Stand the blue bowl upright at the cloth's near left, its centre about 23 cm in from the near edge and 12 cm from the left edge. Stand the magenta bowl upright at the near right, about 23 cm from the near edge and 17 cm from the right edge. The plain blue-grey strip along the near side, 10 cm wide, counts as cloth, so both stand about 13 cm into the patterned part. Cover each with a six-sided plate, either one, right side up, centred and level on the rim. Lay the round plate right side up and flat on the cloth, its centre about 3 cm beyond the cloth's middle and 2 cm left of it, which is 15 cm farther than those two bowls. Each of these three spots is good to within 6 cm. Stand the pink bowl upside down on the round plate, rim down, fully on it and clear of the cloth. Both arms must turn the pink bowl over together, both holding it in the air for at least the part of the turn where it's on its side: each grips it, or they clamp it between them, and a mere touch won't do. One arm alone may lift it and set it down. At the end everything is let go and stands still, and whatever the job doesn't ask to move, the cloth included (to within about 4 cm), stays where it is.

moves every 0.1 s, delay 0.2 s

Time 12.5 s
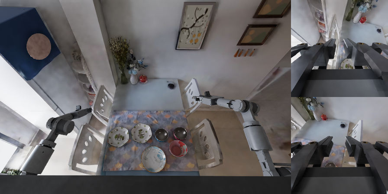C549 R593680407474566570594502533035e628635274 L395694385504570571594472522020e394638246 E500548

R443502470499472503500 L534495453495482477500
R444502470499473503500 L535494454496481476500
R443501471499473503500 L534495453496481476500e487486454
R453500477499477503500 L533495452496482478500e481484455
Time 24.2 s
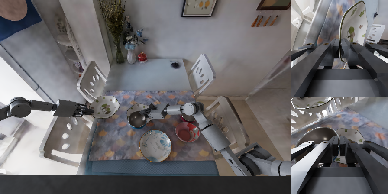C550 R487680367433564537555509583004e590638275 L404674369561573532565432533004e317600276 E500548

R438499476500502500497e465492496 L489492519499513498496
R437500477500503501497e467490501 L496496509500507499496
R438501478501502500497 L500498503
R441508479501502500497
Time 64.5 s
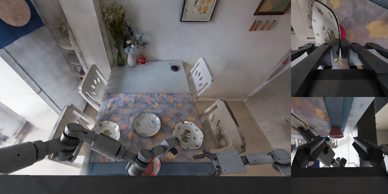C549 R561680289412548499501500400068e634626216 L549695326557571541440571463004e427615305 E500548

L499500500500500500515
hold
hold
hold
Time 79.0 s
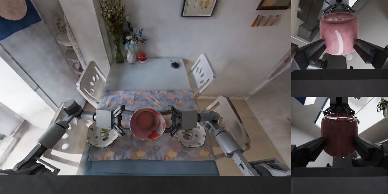C549 R514625316408472471499575434067e606640270 L491624316591473468501425566067e384639276 E500548

R501516498519497501495 L501516497519502499500
R501519498520497501491 L501519497520503499500
R500522498520497501491 L501522498519503499500
R500524498519497501491 L501523498519502499500
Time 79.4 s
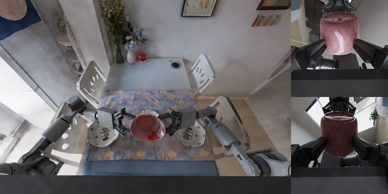C549 R514632315411480460499591458064e607639278 L491631314589481458500409542066e386638282 E500548

R500526499519497500491 L502525499519502500500
R500526500519498500495 L502526500519502500500
R499526502519498500495 L502526502520502500500
R499527503520498499495 L502526504520501500500
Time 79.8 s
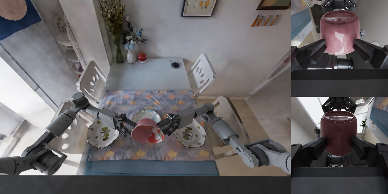C549 R515643314412493452499599487061e609636285 L491642313587494451500401513066e387636288 E500548

R499527507520498499505 L502525507519501500500
R499526509519498500500 L502525509519501501500
R499525511519499499500 L502524511519501501500
R499525513520499499500 L502524513519501501500
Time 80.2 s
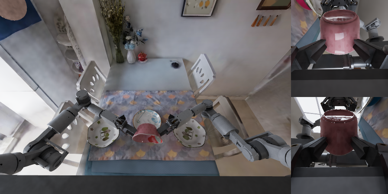C549 R514655316414508449499598518061e610635290 L491655315585510449500402482066e388634292 E500548

R499524514519499499500 L503523515519501501500
R499523515519499499500 L503521516519500501500
R498521516518499499500 L502520516518500501500 B501500494
R498520517517499499500 L502519517517501501500 B501500493
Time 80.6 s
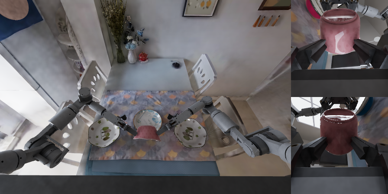C550 R507666326416525452499588547061e604634298 L483666325584526453501412453066e380633299 E500548

R498519518517499499500 L503517518517501501500 B501500492
R498518518517499499500 L503516519518501501500 B501500490
R498515520517500499500 L503514520517501501500 B501500489
R498513522517500499500 L503512521517501501500 B501500487
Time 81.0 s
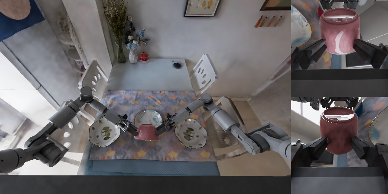C550 R507675333418538458499572569061e606633300 L483675332582540460502428431066e380633300 E500548

R498512523516499499500 L503510523517500501500 B501500484
R497510524516500499500 L503509523516500501500 B501500481
R497508524515500499500e497500500 L503507523515501501500 B501500478
R497507524515500499500e496500501 L503506524515501501500 B501500476
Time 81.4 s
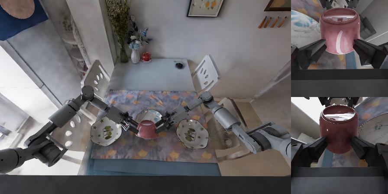C550 R507681342419550468498552586061e607632301 L482681342581551471502448415066e379632301 E500548

R497506523514500499500 L503506523514500500500 B501500473
R497506522513500499500 L503505522513500500500 B501500472
R496506521512500499500 L502506520512500501500 B501500470
R496506520511500500500 L502506519512500501500 B501500467
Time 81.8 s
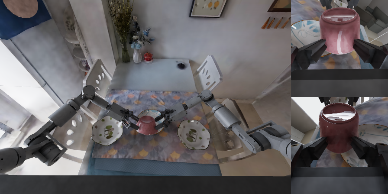C550 R507685352421557480499532595061e607632302 L483685352579558481501468405066e379632301 E500548

R497507519511500500500 L503507518511500500500 B501500465
R497508518511500500500 L503508517511500500500 B501500462
R497507516510500500500 L503508515510500500500 B501500459
R497507514508501500500 L503507513508500500500 B501500457
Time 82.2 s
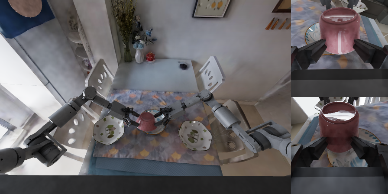C550 R507689361422561490499515599061e607632301 L482689361578562492502485401066e379632301 E500548

R497505511506501500500 L503505510506500500500 B501500455
R497504508504500501500 L503504508505500500500 B501500453
R497503506503500501500 L503504506504500499500 B501500452
R497502506503500501500 L503504505 B501500451
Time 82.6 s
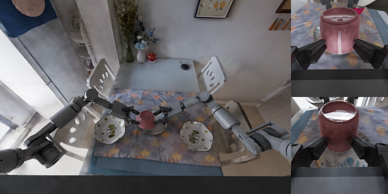C550 R507693366422563496499504600061e607633301 L483692365577563498501495400066e379632301 E500548

R497502505 L503503504502500499500 B501500450
R497502504502500501500 L503502503 B501500448
R497501502 L503502502502500500500 B501500447
R497500501 L503500502 B501500445
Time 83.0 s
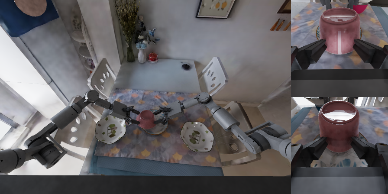C550 R507695368422563498499501600061e606633301 L482694367578563501501499400066e380632300 E500548

R497498501 L503499500 B501500443
R497497500 L503498500 B501500440
R498497500 L503498500 B501500438
R498497500 L503498499 B501500435
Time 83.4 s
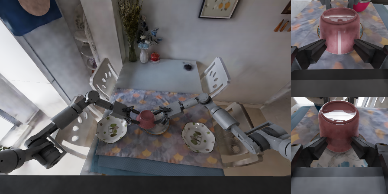C549 R512694366422563498498500600061e612631299 L488693366577564502502500400066e386630297 E500548

R497497500 L504498500 B501500432
R497497500 L503498500 B501500429
R497498500 L503498499 B501500426
R497498499 L503498499 B501500423
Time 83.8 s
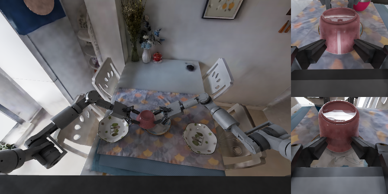C549 R512694366422563498498500600061e612631299 L488693366577564502502500400066e386630297 E500548

R497497499 L503498500 B501500420
R497497500 L503498500 B501500417
R497497500 L503498500 B501500414
R497497500 L503498500 B501500412
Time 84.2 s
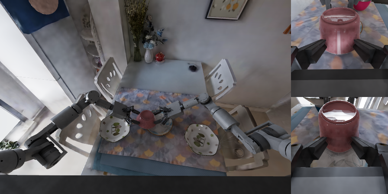C549 R512694366422563498498500600061e612631299 L488693366577564502502500400066e386630298 E500548

R497497500 L503498500 B501500409
R497497500 L503498499 B501500408
R497497499 L503498499 B501500406
R497497499 L503498500 B501500404
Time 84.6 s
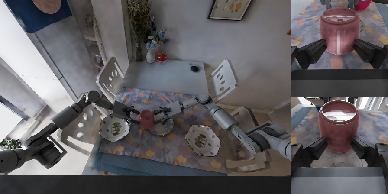C549 R513694366422563499498500600061e612631299 L488693366577564501502500400066e386630298 E500548

R498498500 L502498500 B501500402
R499497500 L502498499 B501500401
R498497500 L502497500 B501500399
R498498500 L502498500 B501500398
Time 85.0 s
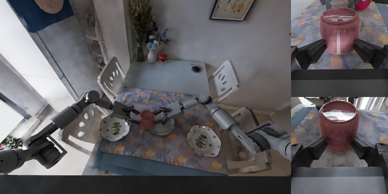C549 R513694366422563499498500600061e612631299 L488693365577563501502500400066e386630298 E500548

R498498500 L503498499 B501500397
R498497500 L503498499 B500500396
R498497500 L502499500 B500500400
R498498500 L503499500 B500500404
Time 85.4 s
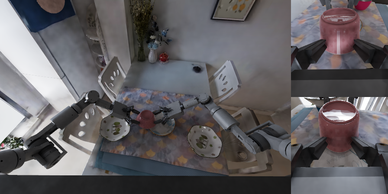C549 R514694366422563499499500600061e613631297 L490693366577563501501500400066e387630299 E500548

R498498499 L503498500 B501500411
R498498500 L502498500 B501500417
R498498500 L503498500 B500500423
R498497500 L503499500 B501500430
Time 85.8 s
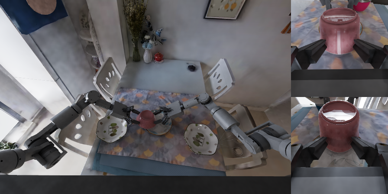C549 R515694366422563500500500600061e613631297 L490693366577563500500500400066e387630299 E500548

R498498500 L502499500 B501500436
R498498500 L502498500 B501500442
R498497500 L502498499 B500500448
R498498500 L503498499 B501500455
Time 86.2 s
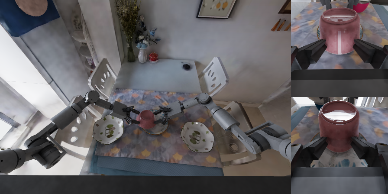C550 R509696368422563500500500600061e607633298 L484694368577563500500500400066e381632303 E500548

R498498499 L503499500 B501500465
R498498500 L502499500 B501500477
R498498500 L502498500 B501500488
R499498500 L501498500 B501500493
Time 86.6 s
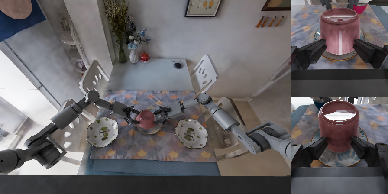C550 R509696368422563500500500600061e607633300 L485694368577563500500500400066e380632301 E500548

R499498500 L501498499
R498498500 L502499499
R498498499 L502499500
R499498500 L502499500
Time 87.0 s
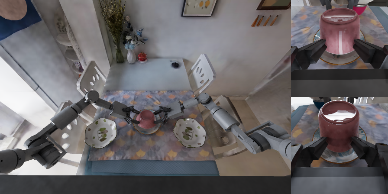C549 R515695363422562499499500600061e614632296 L491693363578563501501500400066e387631296 E500548

R498498500 L502499500
R498498500 L502499500
R498498500 L502499500
R498498500 L501499500
R498499500 L501498499
R498498500 L502498499
R498498500 L502499500
R498498499
R499499500 L502499500
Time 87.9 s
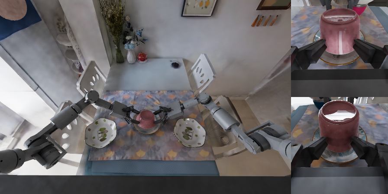C549 R515695363422562499499500600060e614632296 L491693363578563501501500400066e387631296 E500548

R498499500 L502499500
R498498500 L502499499
R498498500 L502499500
R498500500 L502501500
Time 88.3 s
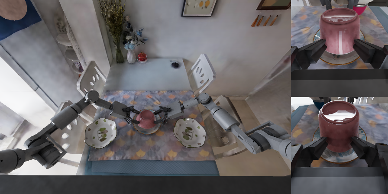C549 R515695363422562499499500600060e614632296 L491693363578563501501500400066e387631296 E500548

R498502500 L502502500
R498505499 L502505500
R498508500 L501508499
R498507500 L501508500
R498506500 L502507500
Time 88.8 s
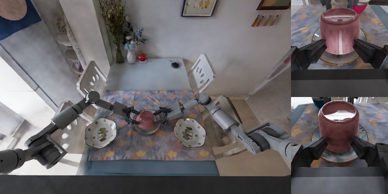C549 R515697363422562499499500600060e613632296 L491696363578563501501500400066e388631296 E500548

R498503500 L502504500
R498501500 L502501500
R500501500500500500515 L502499499500501499514
R501500500500500500515 L501498499500501499508
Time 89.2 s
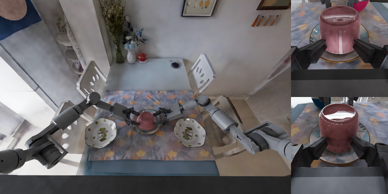C549 R515699364421562499499500600060e612632296 L490699363577563501501500400066e388632296 E500548

R502500500500500500511 L500498499499500499506
R505501500 L495501500
R504501500 L496500500
R503500500 L497500500
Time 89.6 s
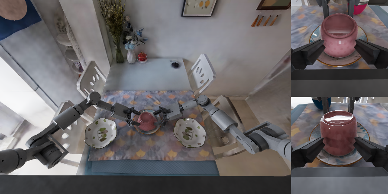C549 R514698364421561499499500600073e612632296 L492697363579561500500500400072e389631297 E500548

hold
hold
hold
hold
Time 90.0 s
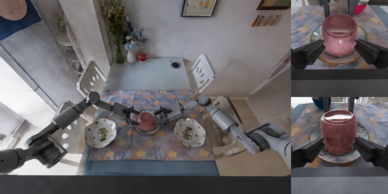C549 R515698364421561499499500600073e614632295 L491697363579561500500500400072e387631297 E500548

R505497500 L496497500
R509494500 L491494500
R518487500 L482487500
R525481499 L475481499
R527481496 L473481495
R526481493 L474481492
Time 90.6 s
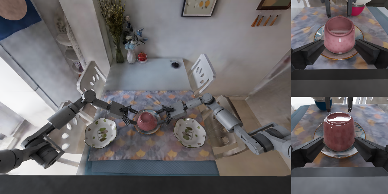C549 R522692363421561499499500600073e619632294 L484691363579561500500500400072e382631295 E500548

R525479489 L475480488
R526479486 L474479486
R521483488 L478484487
R517488490 L483488490
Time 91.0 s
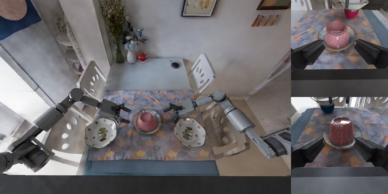C549 R533683359421561499499500600073e629632290 L473682358579561500500500400072e372632291 E500548

R510493494 L491493494
R504498498 L496498498
hold
hold
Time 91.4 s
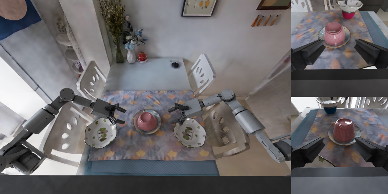C550 R538679356421561499499500600073e634632287 L469678356579561500500500400072e367631288 E500548

hold
hold
hold
hold
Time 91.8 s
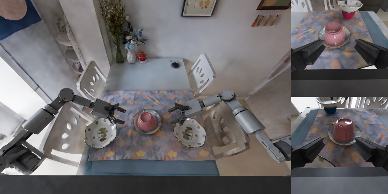C549 R538679356421561499499500600073e634632287 L469678356579561500500500400072e367631288 E500548

hold
hold
hold
hold
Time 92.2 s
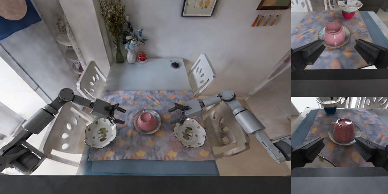C549 R538679356421561499499500600073e634632287 L469678356579561500500500400072e367631288 E500548

hold
hold
hold
hold
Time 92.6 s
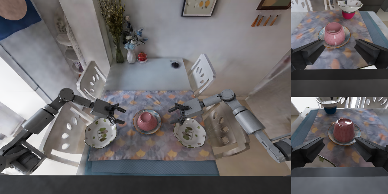C549 R538679356421561499499500600073e634632287 L469678356579561500500500400072e367631288 E500548

done
